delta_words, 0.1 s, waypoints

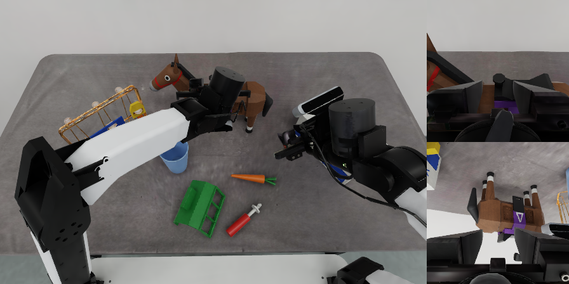R 170 464 311, -33 63 70, -91 -1 -42, 42. L -4 473 472, -3 43 90, 100 0 3, 43. Camera 695, 0 85 52, 100 0 0

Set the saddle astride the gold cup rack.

R right 1 tipaway 0 close 1 L right 1 down 5 away 13 cw 1 close 1
